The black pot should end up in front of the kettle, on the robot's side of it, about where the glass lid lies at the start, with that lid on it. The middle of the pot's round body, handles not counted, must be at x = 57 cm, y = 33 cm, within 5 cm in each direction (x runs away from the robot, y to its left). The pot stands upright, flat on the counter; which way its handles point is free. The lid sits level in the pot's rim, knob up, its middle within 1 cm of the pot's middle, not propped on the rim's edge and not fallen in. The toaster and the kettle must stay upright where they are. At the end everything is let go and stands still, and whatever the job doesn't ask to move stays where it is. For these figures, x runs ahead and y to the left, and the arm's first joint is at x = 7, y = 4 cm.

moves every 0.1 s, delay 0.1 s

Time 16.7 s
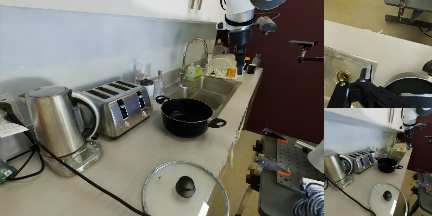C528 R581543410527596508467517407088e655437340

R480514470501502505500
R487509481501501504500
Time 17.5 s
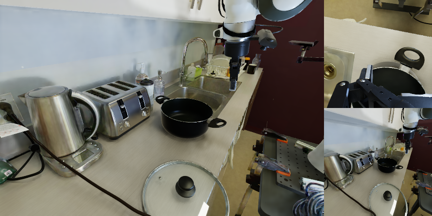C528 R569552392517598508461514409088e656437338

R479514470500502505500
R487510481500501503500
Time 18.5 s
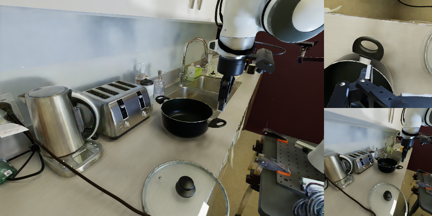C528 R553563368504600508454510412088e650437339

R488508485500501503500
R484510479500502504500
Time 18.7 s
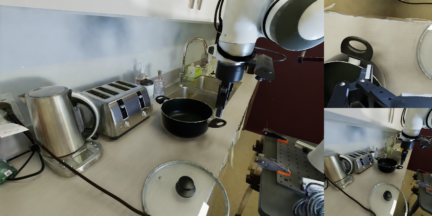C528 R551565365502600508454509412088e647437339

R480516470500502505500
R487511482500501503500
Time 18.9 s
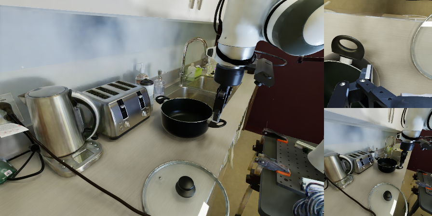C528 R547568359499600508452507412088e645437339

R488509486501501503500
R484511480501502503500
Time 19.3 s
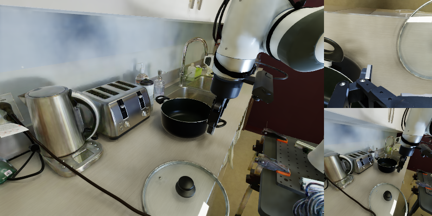C528 R541573350495599509450505413088e639437340

R487509486501501503500
R484511480501502503500
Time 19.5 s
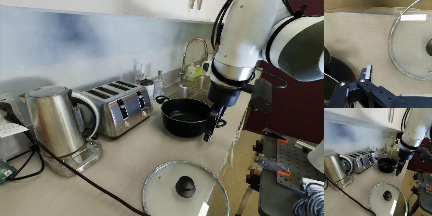C528 R539575347493599509449504414088e634437341

R479517471501502504500
R486512484
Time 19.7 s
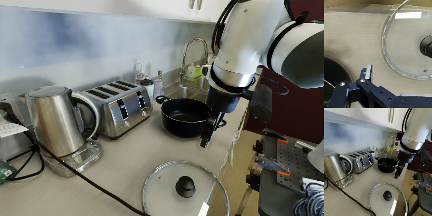C528 R535578341491599510448504415088e630438342

R487510487500501503500
R486510483500501503500
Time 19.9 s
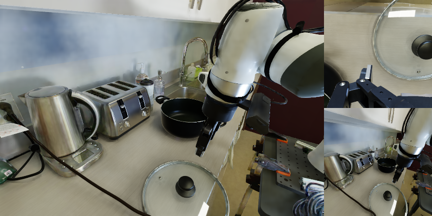C528 R533580338489599510447503415088e625439344

R485514478500501503500
R487511485
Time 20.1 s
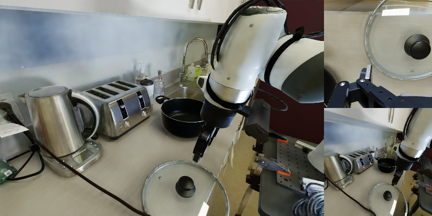C528 R530583333487599510447502415088e622440345

R491505492
R493504492501501501500
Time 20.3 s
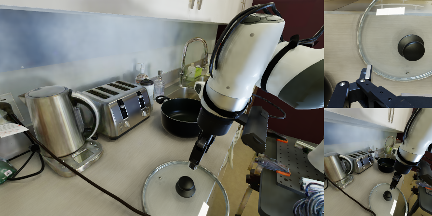C528 R528585331486599510447501415088e618442346

R494504493
R494505493501501502500
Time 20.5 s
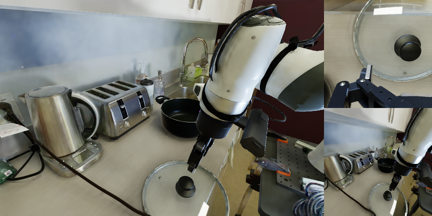C528 R527585329486598510446501416088e616442346

R495504495
R495504495
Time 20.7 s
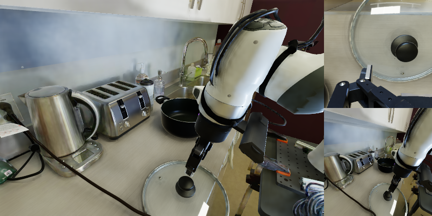C528 R526586327485598511445501416088e615443347

R495503495
R495503495
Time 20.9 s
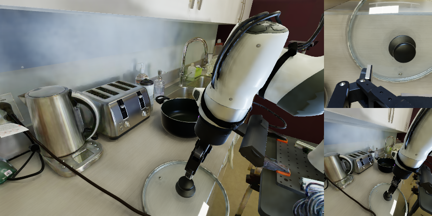C528 R525587326484598511445501416088e613443347

R496503496
R497502498
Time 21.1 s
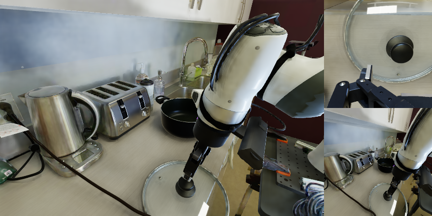C528 R524588325484598511445501416088e612444347

R498501500
hold
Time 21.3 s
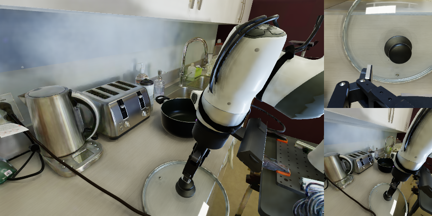C528 R524588325484598511445501416088e611444347

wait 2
R496509500
R493519499
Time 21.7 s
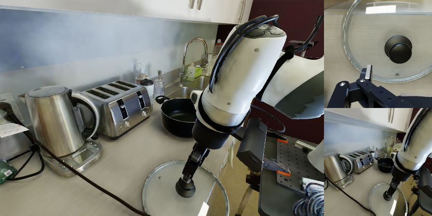C528 R524588325484598511445501416088e611445347

R492525498
R494521499
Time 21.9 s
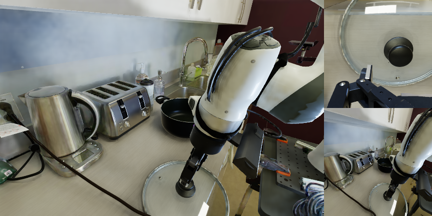C528 R522593325485598511445501416088e607447348

R496513500
R497509499
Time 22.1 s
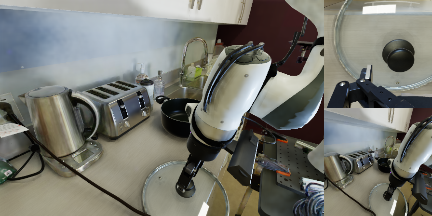C528 R522597325485598511445501416088e603449349

R498509499
R499508499
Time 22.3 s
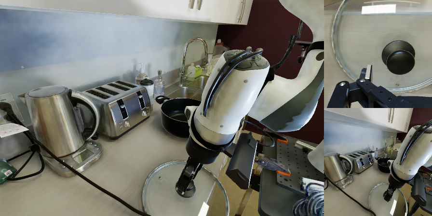C528 R521599324485598511445501416088e601450349

R499508499
R498507500
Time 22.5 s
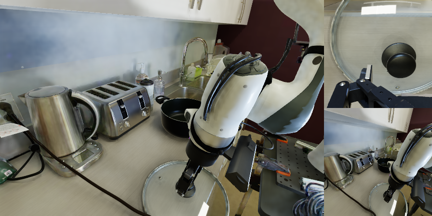C528 R521601324485598511445501416088e600451349

R499507500
R499507500
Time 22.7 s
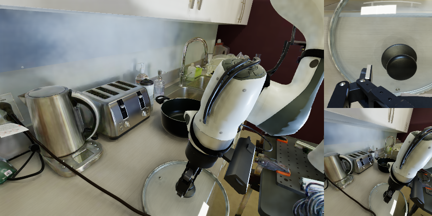C528 R521602324485598511445501416088e598452349

R499504499499500501460
R499501499499500501460
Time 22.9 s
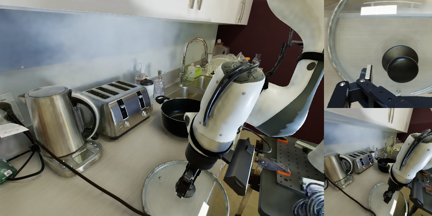C528 R521604324484598511445501416086e598453349

R499499500500500501460
R500499500500500500460
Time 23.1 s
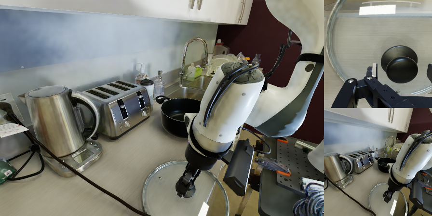C528 R521604324484598511445500416069e597453349

R500499500500500500460
R500499500500500500460
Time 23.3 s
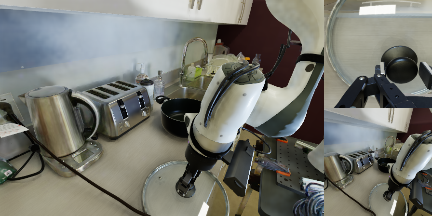C528 R521604324484598511445500416050e597453349

R500499500500500500460
R500499500500500500460
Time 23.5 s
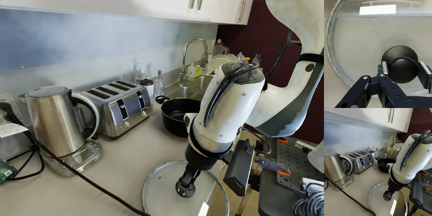C528 R521604324484598511445500416046e597453349

R500499500500500500460
hold
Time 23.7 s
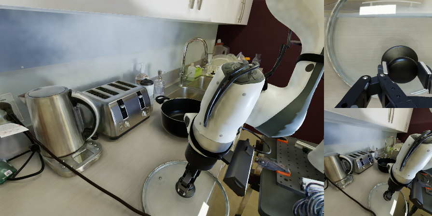C528 R521604324484598511445500416046e597453349

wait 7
R502496502
R503492504
R509490514
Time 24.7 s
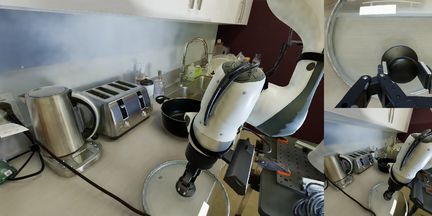C528 R521603325484598511445500416046e598452349

R514491522
R512475521
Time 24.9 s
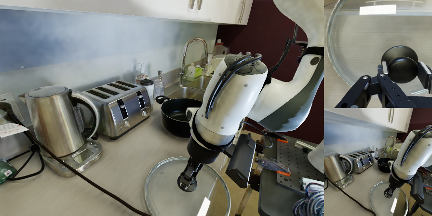C528 R523600328484598511445501416046e602450349

R506457514
R502445509
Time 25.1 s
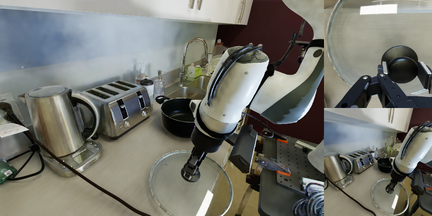C528 R525595333484598511445500416046e608447350

R505447508
R503453514
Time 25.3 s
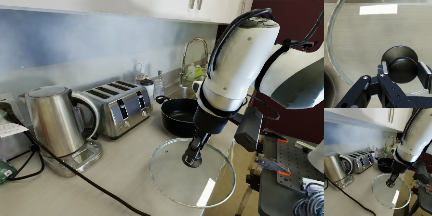C528 R526583335483598512445501416046e619441346

R502454521
R503469528
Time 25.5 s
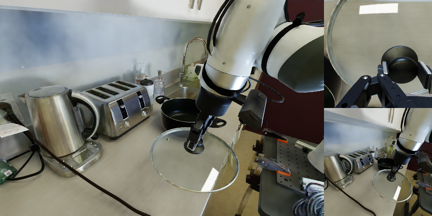C528 R526573338484598511445501416046e628439343

R503484531
R501494533
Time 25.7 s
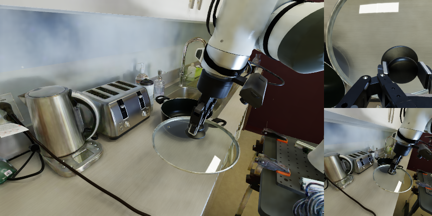C528 R527566344484598511445501416046e634437341

R500496534
R500497533
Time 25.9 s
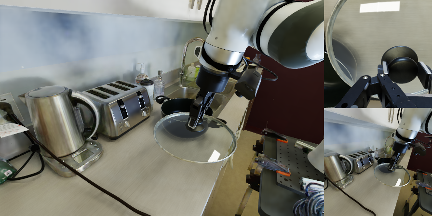C528 R527566352484598511445501416046e635437341

R502501534
R500502535
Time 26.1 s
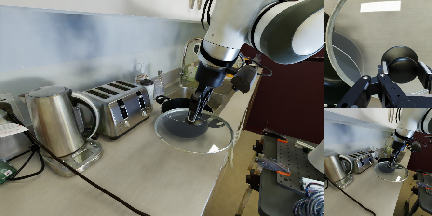C528 R528565359484598511445501416046e636437342

R500502535
R499502534
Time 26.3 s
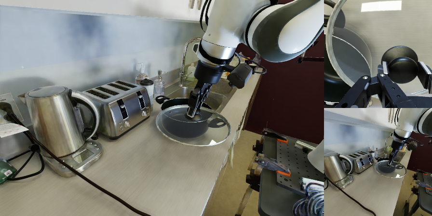C528 R529566366484598511445501416046e635437344

R499501534
R499501535
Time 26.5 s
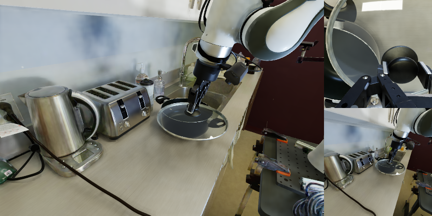C528 R529566374484598511445501416046e634437345

R500501535
R500502536
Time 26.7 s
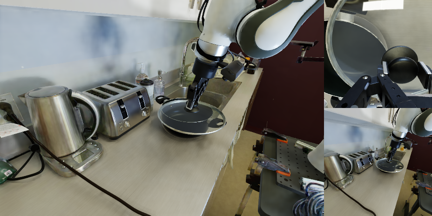C528 R530566381484598511445501416046e633438347

R499502535
R499502535
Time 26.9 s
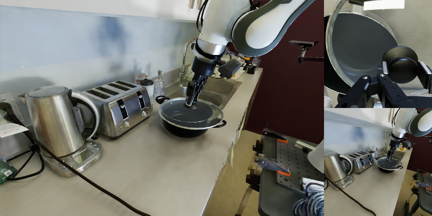C528 R530567388484598511445501416046e632438349

R499501535
R500501533
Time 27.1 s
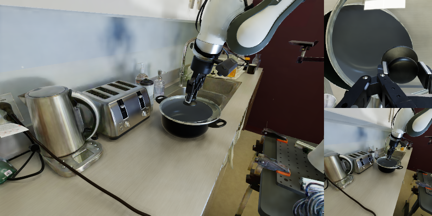C528 R531567396484598511445500416046e630438351

R499501528
R499502522
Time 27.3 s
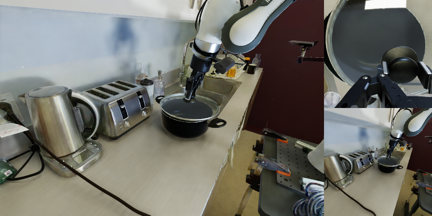C528 R531567402484598511445500416046e629439353

R498501511
R499501510
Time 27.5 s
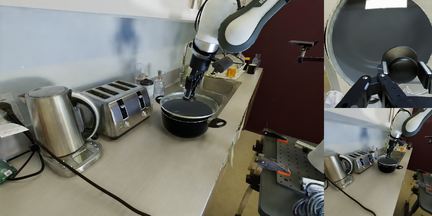C528 R531568406484598511445500416046e628439355

R498500511
R499500514
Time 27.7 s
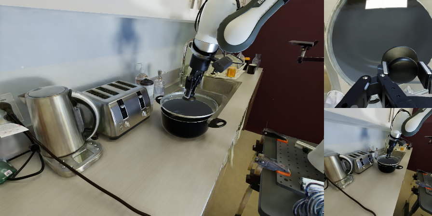C528 R531568407484598511445500416046e628439355

R498501512
R499501508
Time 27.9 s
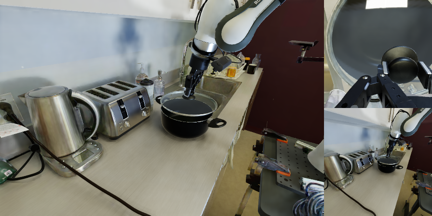C528 R532568410484598511445500416046e627440356

R499500508
R499500509
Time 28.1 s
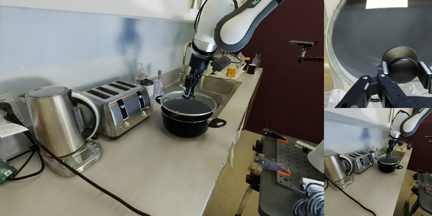C528 R532568411484598511445500416046e627440357

R498501509
R498501506
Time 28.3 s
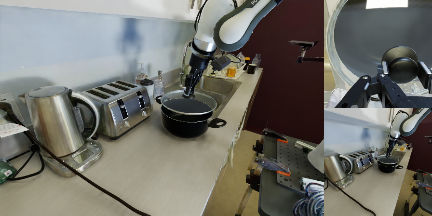C528 R532568413484598511445500416046e626440357

R499501504
R499499502
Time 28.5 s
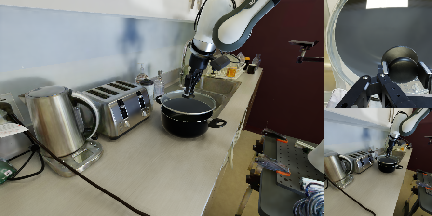C528 R532568414484598511445500416046e626440358

R499499502
R499500502
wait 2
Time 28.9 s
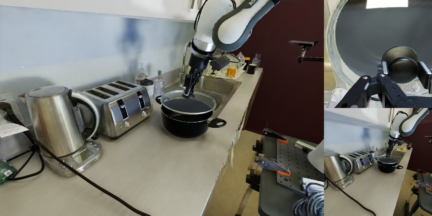C528 R532568414484598511445500416046e626440358

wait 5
R500503501
R500505502
